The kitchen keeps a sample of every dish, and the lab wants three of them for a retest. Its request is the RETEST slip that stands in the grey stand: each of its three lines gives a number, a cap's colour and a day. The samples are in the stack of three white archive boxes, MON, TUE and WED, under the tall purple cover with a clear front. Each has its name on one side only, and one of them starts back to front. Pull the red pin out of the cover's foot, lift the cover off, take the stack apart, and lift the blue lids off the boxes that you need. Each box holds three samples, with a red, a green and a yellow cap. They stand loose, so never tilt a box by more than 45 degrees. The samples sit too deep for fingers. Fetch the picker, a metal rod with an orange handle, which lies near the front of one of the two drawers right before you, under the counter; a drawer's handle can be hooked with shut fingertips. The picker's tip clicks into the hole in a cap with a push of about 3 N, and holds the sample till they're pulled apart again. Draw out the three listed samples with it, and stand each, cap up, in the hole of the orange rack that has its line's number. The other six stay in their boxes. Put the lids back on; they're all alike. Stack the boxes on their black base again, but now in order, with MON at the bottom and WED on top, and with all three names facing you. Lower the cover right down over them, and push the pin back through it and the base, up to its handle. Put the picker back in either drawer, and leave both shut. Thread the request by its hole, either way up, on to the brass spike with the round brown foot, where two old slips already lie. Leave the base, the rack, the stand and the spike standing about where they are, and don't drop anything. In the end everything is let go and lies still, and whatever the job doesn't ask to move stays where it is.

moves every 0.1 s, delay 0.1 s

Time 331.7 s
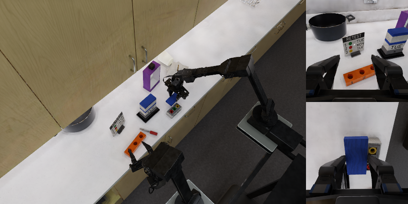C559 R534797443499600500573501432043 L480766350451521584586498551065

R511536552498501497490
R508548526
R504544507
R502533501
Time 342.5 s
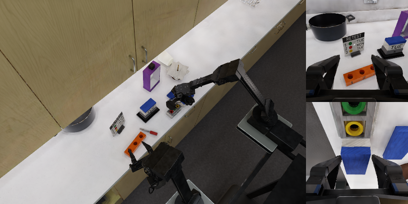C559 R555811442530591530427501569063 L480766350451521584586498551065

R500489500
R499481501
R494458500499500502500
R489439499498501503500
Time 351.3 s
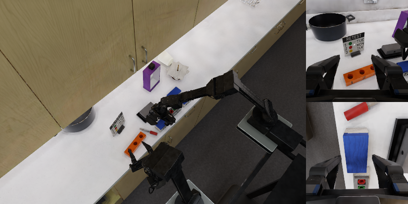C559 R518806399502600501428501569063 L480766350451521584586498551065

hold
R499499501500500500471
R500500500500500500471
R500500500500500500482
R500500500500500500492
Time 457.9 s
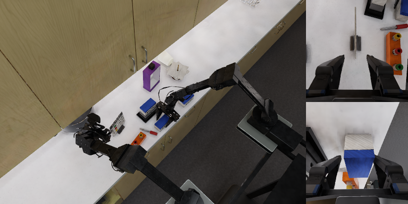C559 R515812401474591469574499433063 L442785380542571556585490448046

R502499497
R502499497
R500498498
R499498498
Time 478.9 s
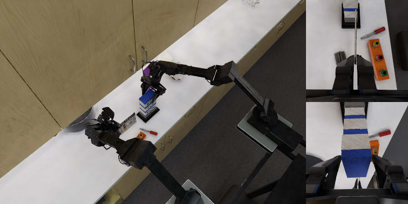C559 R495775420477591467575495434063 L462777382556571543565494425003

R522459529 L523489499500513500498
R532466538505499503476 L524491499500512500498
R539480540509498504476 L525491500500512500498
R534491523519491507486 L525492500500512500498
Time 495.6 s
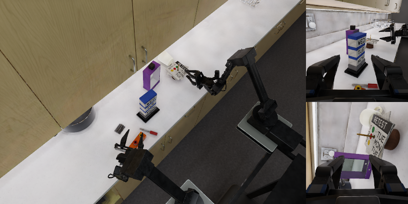C559 R548780473432519571541590515051 L480765368525490596597500475064

R435469496537490466500
R434467497536491467500
R432464497536491468500
R432464497534491470500
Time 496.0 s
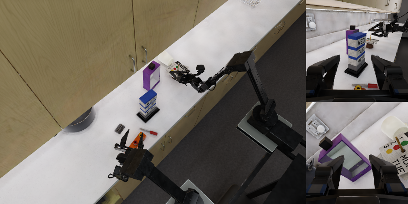C559 R525773470431519570569544557051 L480765368525490596597500475064

R433464497532492472500
R449473499523494480500
R464485500515496488500
R482494502507498495500
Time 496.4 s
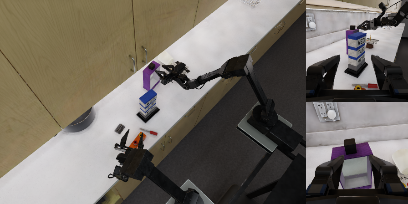C559 R507766468429517569570501572051 L480765368525490596597500475064

R491496503
R495495503
R496495502
R497495502
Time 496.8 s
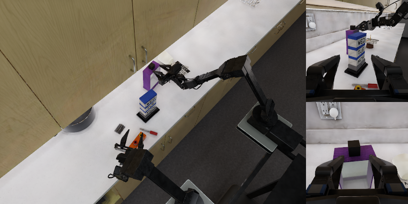C559 R505766469429517568569499572051 L480765368525490596597500475064

R497495502
R497496502
R498497502
hold
hold
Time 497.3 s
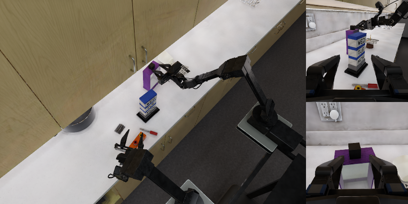C559 R505765469429516569569499572051 L480765368525490596597500475064

hold
R495501504500496500500
R489501508500491500500
R486502512500491500500
R487503517500493500500
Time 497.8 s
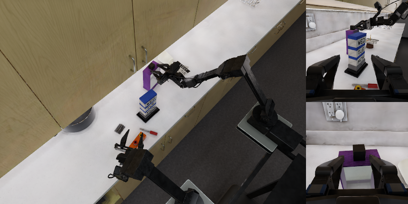C559 R501766470423516562563499578051 L480765368525490596597500475064

R488503514500496500500
R488502511
R493500507
R497499505
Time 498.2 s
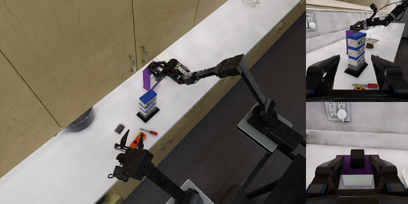C559 R497767474421517559560498580051 L480765368525490596597500475064

R500499503
R501498503
R501498503
R501498502
R501499502
R501499502
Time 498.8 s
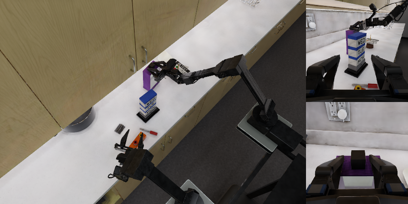C559 R496767474421517559560499580051 L480765368525490596597500475064

R501499502
hold
hold
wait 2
R500499500500500500465
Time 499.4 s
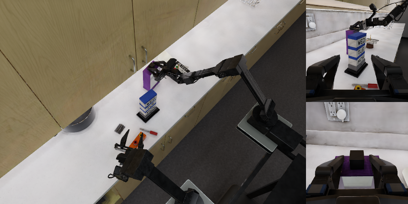C559 R497767474421517559560499580051 L480765368525490596597500475064

R500499500500500500465
R500499500500500500477
R500499500500500500489
R500499500500500500489
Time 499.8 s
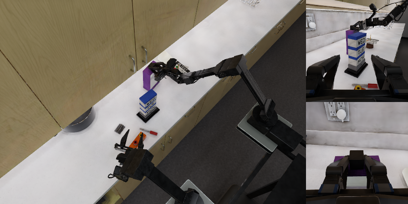C559 R497767474421517559560499580028 L480765368525490596597500475064

R500499500500500500489
R501489500
R501480499
R517470483
R533460467
R543453456
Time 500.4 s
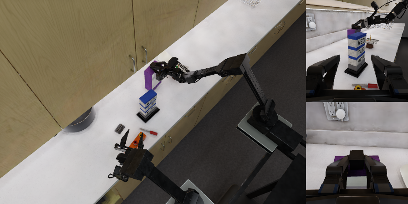C559 R503762471422519560561500579027 L480765368525490596597500475064

R544450449502500502490
R535440455502501502490
R528433465502502501490
R519425476501503501490
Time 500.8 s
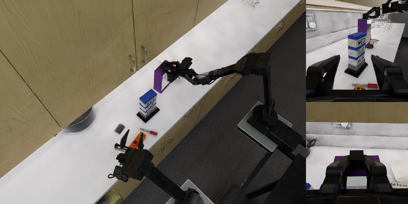C559 R516742457423516562563499578027 L480765368525490596597500475064

R514423482500503500490
R504432480499503500490
R494439475499503501490
R476458464499503502490
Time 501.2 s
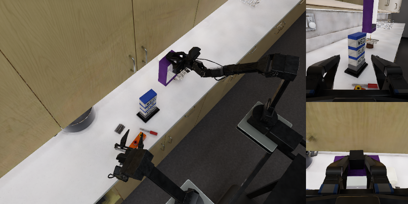C559 R519718453428517567567497574027 L480765368525490596597500475065

R464476455498503502490
R457492451498503502490
R454502451499503501490
R455506454500503500490
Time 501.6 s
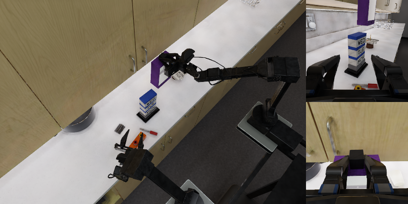C559 R506711438430516570570500571027 L480765368525490596597500475065

R455506454500503499490
R464505463
R471504470501501500490
R483503483
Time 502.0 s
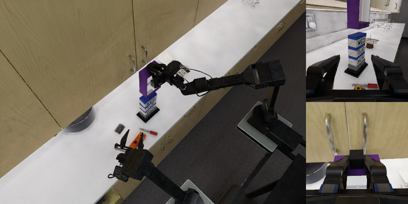C559 R494712425432516572573500568027 L480765368525490596597500475065

R491500491
R495499495
R496500495
R496500495
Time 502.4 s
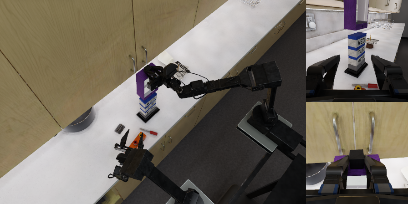C559 R492713424433516573574500568027 L480765368525490596597500475065

R496501495
R496499495
R497499496
R499500498
hold
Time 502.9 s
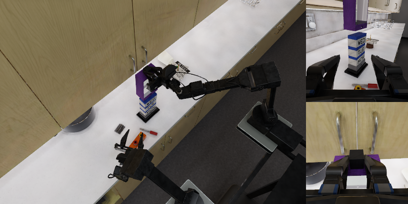C559 R491713423432515572573499568027 L480765368525490596597500475065

hold
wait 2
R501505499499501499490
R502509498
R502513497497501499490
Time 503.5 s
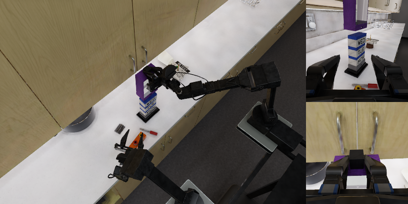C559 R492713423433516573573499568027 L480765368525490596597500475065

R503516496497501499490
R503515497
R502511499
R502508499
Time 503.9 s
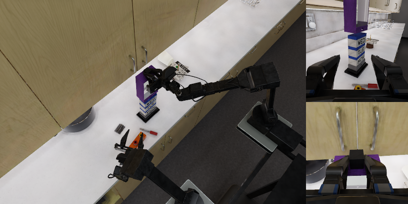C559 R492715422433517573574500568027 L480765368525490596597500475065

R502508500
R502508500
R502508500
R502505500
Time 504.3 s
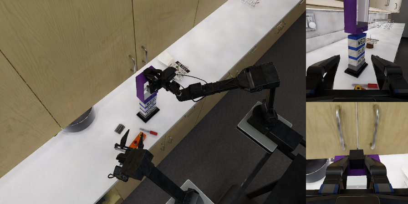C559 R492716422434517573574500567027 L480765368525490596597500475065

R501503500
hold
hold
hold
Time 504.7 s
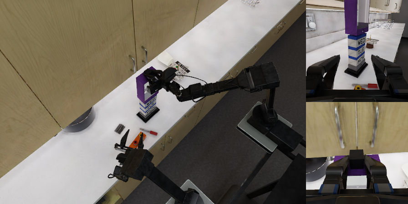C559 R492717422434518573574500567027 L480765368525490596597500475065

R500505500
R500509500
R500513500
R500513500
R500515500501499500490
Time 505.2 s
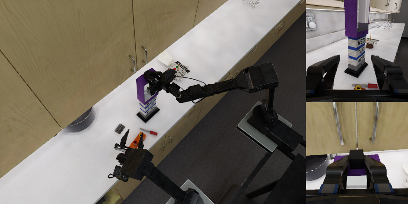C559 R492721422434518573574500567027 L480765368525490596597500475065

R499518500501498499490
R499520500501497499490
R499520500501497500490
R499527501
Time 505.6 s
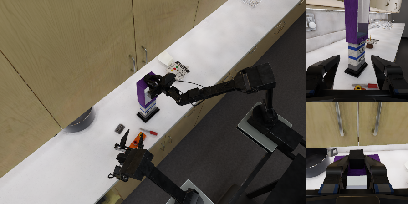C559 R492728421432518571572500569027 L480765368525490596597500475065

R500532502
R500535503
R501537503500500499490
R501539503
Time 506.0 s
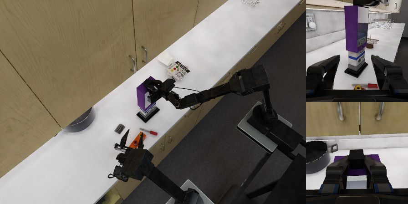C559 R492739421431518570571500570027 L480765368525490596597500475065

R501536503
R501532504
R503538503499500498490
R503524502
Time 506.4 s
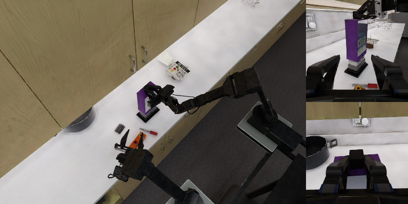C559 R492751421431518570571500571027 L480765368525490596597500475065

R502509502
R501501503
R501500504
R501500504
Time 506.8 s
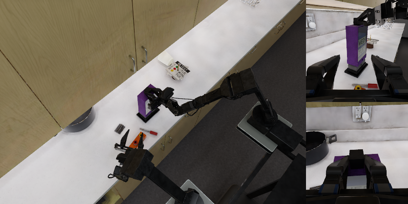C559 R492753421430519569570500571027 L480765368525490596597500475065

R501500502
R501500502
R501500502
R501499502
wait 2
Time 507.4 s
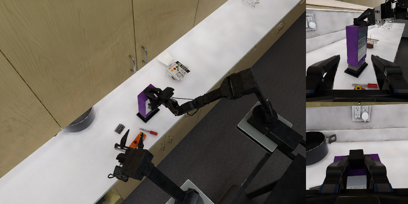C559 R492753421431519569571500571027 L480765368525490596597500475065

hold
hold
R500499501500502500490
R500499501500504500490
R499499500500504500490
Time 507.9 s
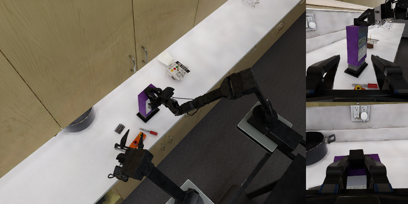C559 R493753422432519571572500569027 L480765368525490596597500475065

R498499498
R497498498
R497498498
R497499498
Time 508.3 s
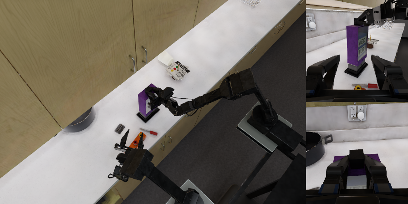C559 R493753422434519573574500567027 L480765368525490596597500475065

R497499498
R497498498
R498499497
R499500497
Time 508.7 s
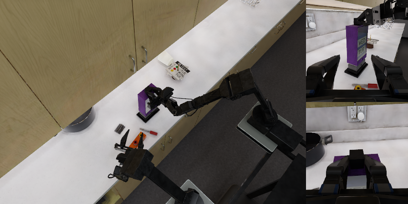C559 R493753423434519573574500567027 L480765368525490596597500475065

R499500497
hold
hold
hold
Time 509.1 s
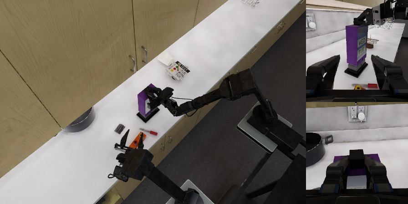C559 R492753422434519573574500567027 L480765368525490596597500475065

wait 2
R500503501
R500506500
R500509501
R499511500
R499513501
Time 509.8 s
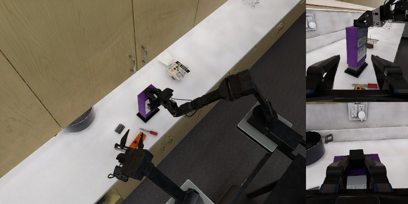C559 R492756422434519573574499567027 L480765368525490596597500475065

R499514501
R500514501
R500514501
R500509501
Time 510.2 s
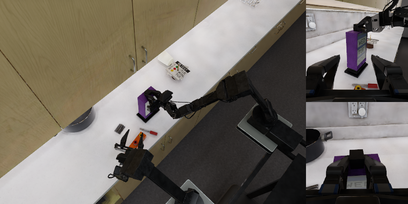C559 R492760422434519572574499568027 L480765368525490596597500475065

R500504501
R500501501500500500524
R501500502500500500524
R501500501500500500516
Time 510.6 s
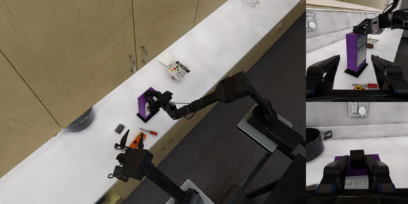C559 R492761422433518572573499568047 L480765368525490596597500475065

R501501501
R507498496
R512496489
R522491477
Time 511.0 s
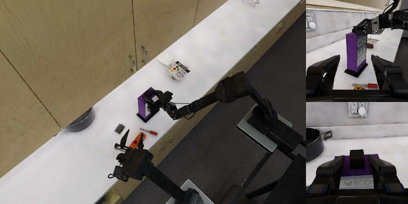C559 R494762421434519573574499567048 L480765368525490596597500475065

R529485466
R526503460498494497493
R520525458496490494493
R514547460494486491495
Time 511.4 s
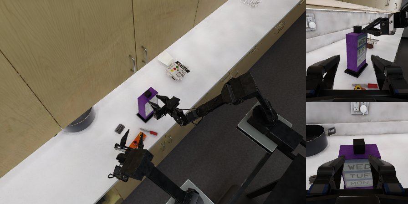C559 R501763408431522569570499571043 L480765368525490596597500475065

R511559460493484489500
R510569458493482487500
R511571458494482486500
R511569459495482487500
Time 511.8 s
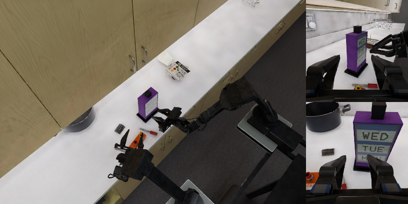C559 R503782395422535552555500583042 L480765368525490596597500475065

R511568461495483487500
R510554473497488490500
R508540484498493493500
R505522492499497497500
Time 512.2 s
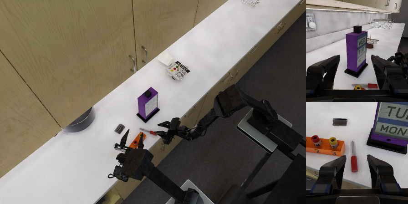C559 R505801385419546537542499591042 L480765368525490596597500475065

R504511497
R503506498
R503504498
R502503499
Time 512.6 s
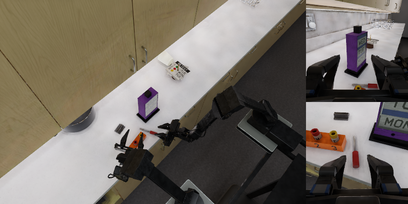C559 R506803384419547536541499591042 L480765368525490596597500475065

R502503499
R503503499
R502501500
hold
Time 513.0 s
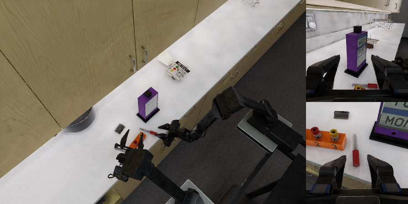C559 R506804383420547536541499591042 L480765368525490596597500475065

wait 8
R495505502500498500500
R491511503500497500500
R487517505500497500500
R485519508500498500500
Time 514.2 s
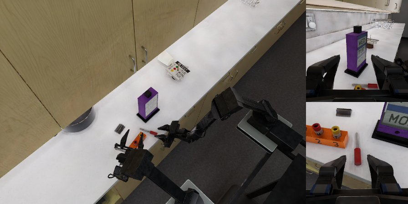C559 R505807383419547533537498593042 L480765368525490596597500475065

R486517507
R489515507
R492509505
R494503503
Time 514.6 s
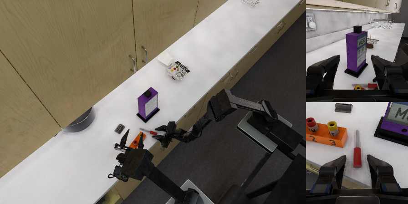C559 R502812384418548532536498593042 L480765368525490596597500475065

R496500503
R497500504
R497500504
R498500503
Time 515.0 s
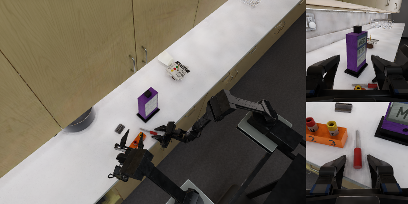C559 R501812385418547533536498593042 L480765368525490596597500475065

R499500502
hold
hold
hold
R500500500500500500465
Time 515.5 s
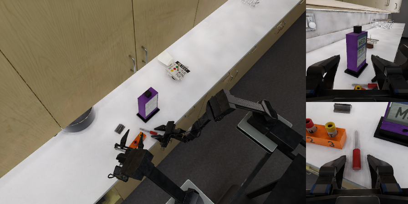C559 R501812385418547533536499593042 L480765368525490596597500475065

R500500500500500500465
R500500500500500500478
R500500500500500500493
R500500500500500500493
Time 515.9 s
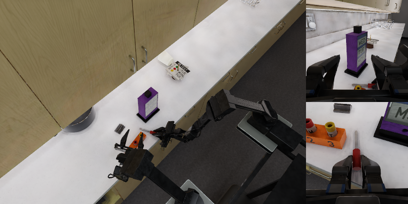C559 R501812385418547533536499593014 L480765368525490596597500475065

R500500500500500500493
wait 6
R502491499
R503482498500502501490
R519479498502514503490 L502508504498502501500
R533477497503524506490 L505516509496503501500
R543484507504526506490 L508527515492505502500
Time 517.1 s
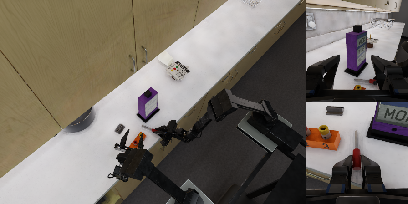C559 R507809388424545546551498586014 L480767369526492596596500474065

R545489522504524506490 L511534519490506503500
R531493529503518504490 L511538521489507504500
R517495526502511502490 L511539521488507504500
R505497517501505501490 L511539521488507504500
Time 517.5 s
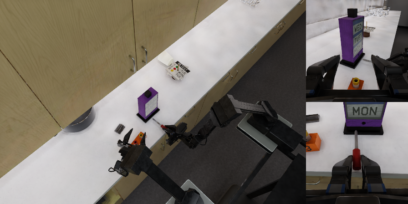C559 R517807394433539563569499573014 L484780376534505594594500466065

R499497513 L511538521488507504500
R499499507 L510533518490506504500
R499499502 L508527516492505503500
R499499500 L503516509496503502500
